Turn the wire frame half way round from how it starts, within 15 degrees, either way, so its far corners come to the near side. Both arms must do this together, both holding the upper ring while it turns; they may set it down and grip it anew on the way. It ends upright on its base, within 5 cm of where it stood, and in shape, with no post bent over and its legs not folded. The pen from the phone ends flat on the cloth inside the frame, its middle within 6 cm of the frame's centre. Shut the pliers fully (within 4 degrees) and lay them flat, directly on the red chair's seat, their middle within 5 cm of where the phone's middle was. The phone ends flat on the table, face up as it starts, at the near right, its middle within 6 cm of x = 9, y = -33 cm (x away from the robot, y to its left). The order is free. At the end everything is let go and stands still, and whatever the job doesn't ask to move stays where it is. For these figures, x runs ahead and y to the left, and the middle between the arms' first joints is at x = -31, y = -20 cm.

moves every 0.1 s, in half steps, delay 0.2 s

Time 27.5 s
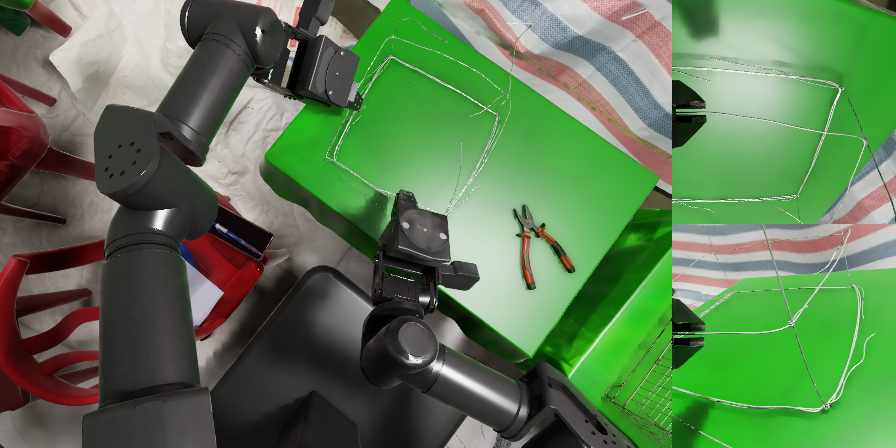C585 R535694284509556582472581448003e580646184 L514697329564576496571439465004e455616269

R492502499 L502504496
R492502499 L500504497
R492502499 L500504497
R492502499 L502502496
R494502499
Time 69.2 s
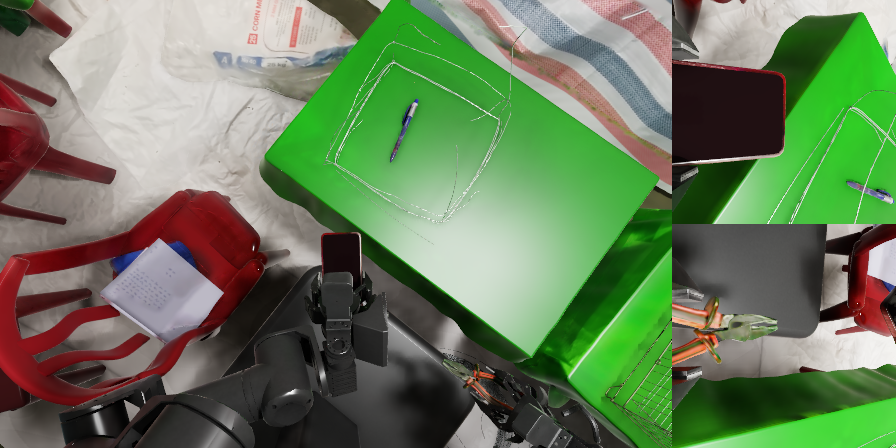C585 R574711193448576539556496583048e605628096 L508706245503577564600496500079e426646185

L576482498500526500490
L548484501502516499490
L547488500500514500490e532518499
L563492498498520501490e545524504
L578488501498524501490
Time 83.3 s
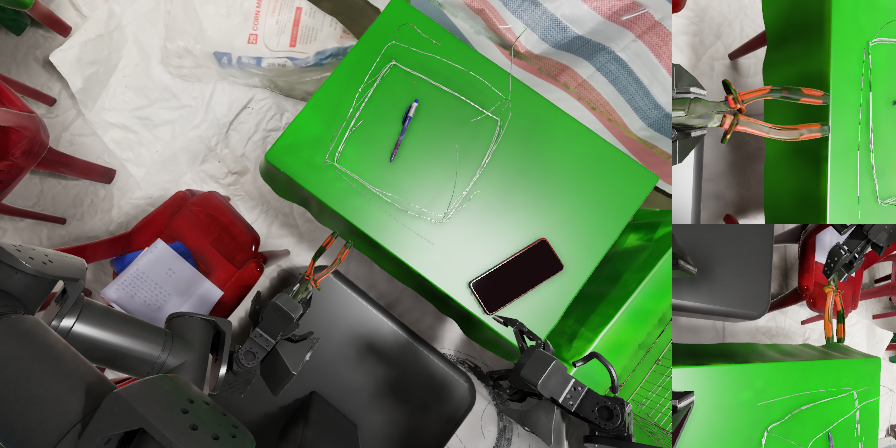C585 R565685218444573539557500582081e604642113 L484713235534577554584500446023e408616235

L458536517498462501490
L460536520498462501490
L461536524499462498490
L461536524500462500490
L461538524498462501490
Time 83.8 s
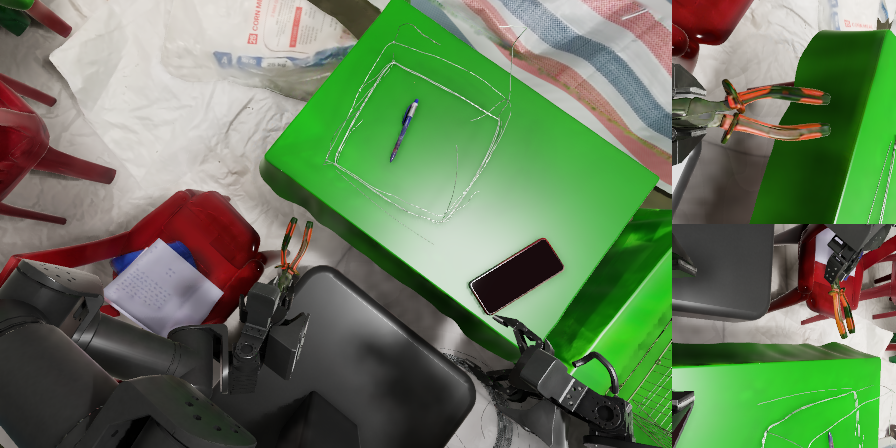C585 R565685218444573539557500582081e604642113 L474722241514578561598498479023e410624230

L464538525497462500490
L463538527498462501490
L466538528498462501490
L464540529500462500490
L465540531500462500490e514526475
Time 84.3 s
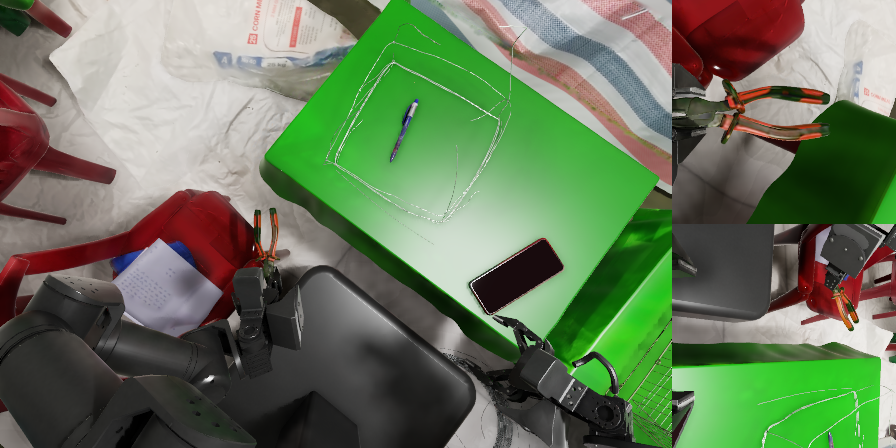C585 R565685218444573539557500582081e604642113 L463733247490580560598499518023e414632225

L465540531499462498490e514526475
L467540532499462498490
L465540533498462501490
L468542534498462501490
L469540538500462500490
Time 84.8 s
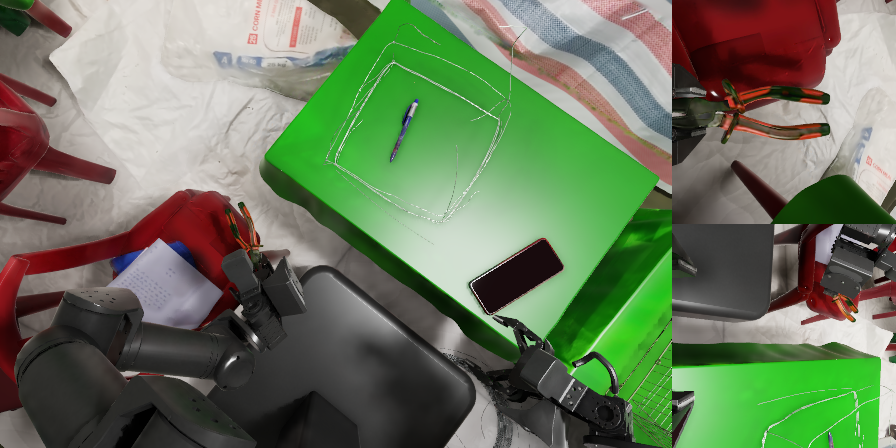C585 R565685218444573539557500582081e604642113 L455743252472581551588500548023e419639221

L467540539503462500490
L467542537501462502490
L472540533500466500490
L479528528500476500490
L483524520501484502490
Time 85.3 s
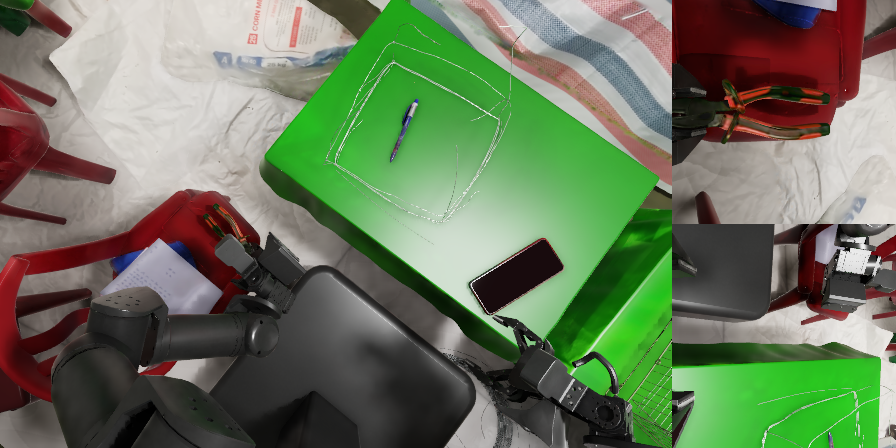C585 R565685218444573539557500582081e604642113 L448755260457582537565500576023e427647218

L488524517501488502490e522518486
L491522512500490500490
L488518511501492502490
L485516506501494502490
L493512508500494500490
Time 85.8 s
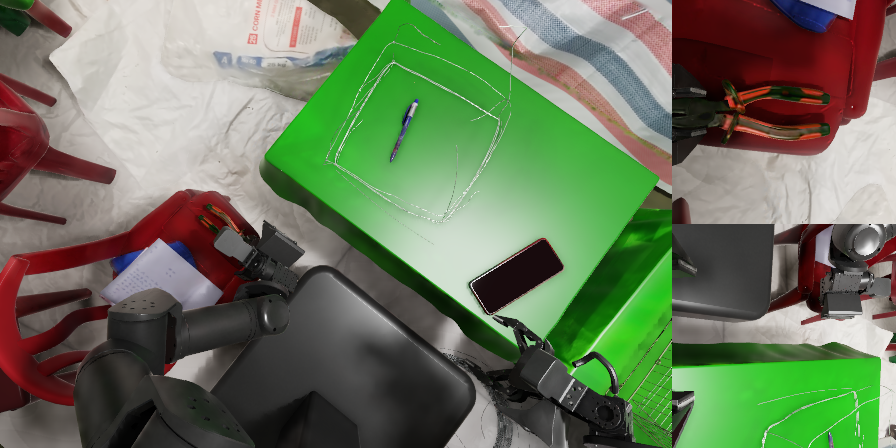C585 R565685218444573539557500582081e604642113 L445760263453582533558501581023e432650216

L494510509
L493510510501494502490
L493512508501494502490
L495508506
L495502506
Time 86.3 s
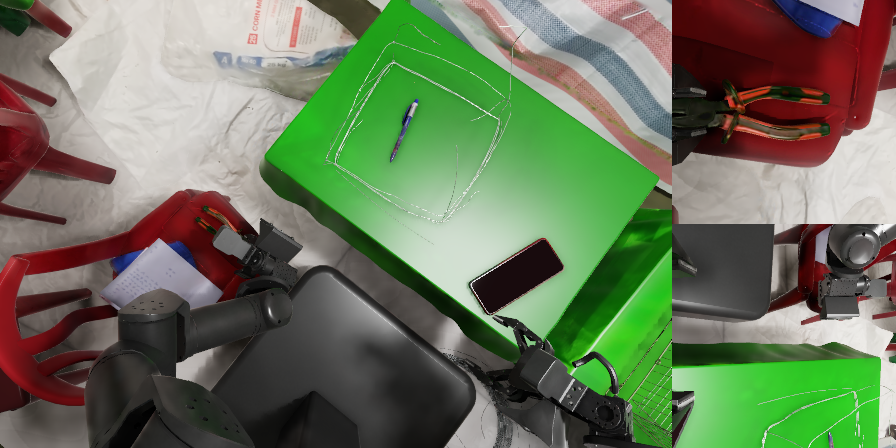C585 R565685218444573539557500582081e604642113 L444763263452582530554501584023e435652216

L496500505
L498498504
L498498504
L498498504
L498500504
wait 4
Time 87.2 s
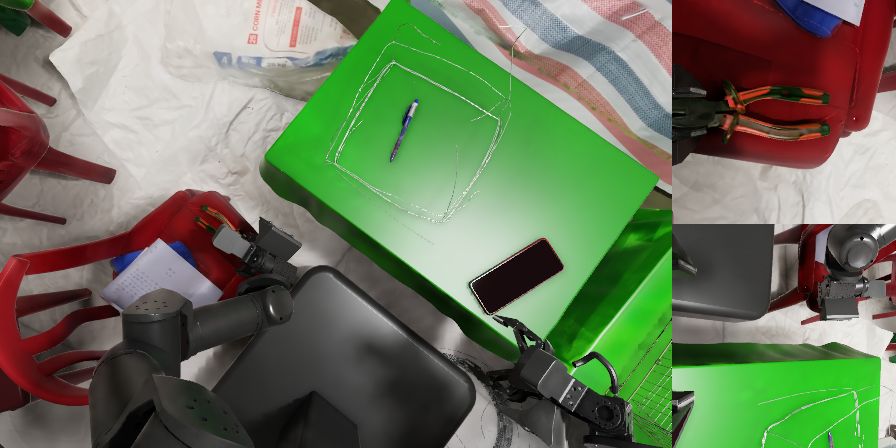C585 R565685218444573539557500582081e604642113 L444763264451582530554501584023e436652216

L500498500500500500533
L500498500500500500533
L500496500500500500527
L502496499499500498510
L508468494
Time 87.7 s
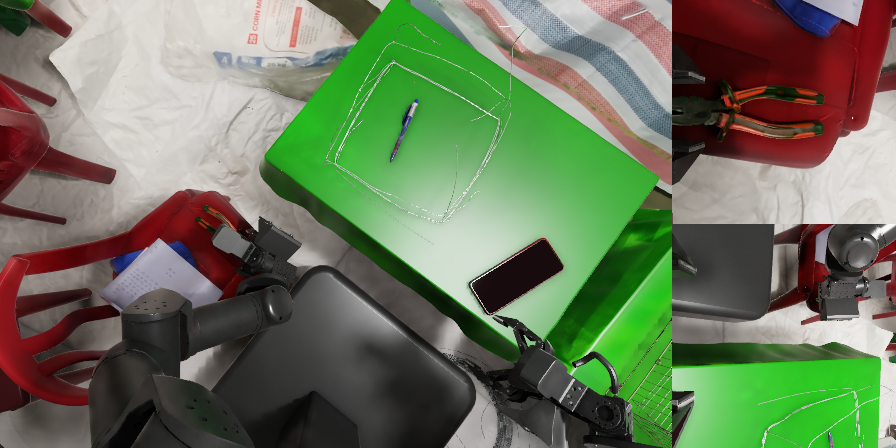C585 R565685218444573539557500582081e604642113 L444763265452582531554500584053e434651217

L513440488
L524430482
L529434478
L529434478
L529434478
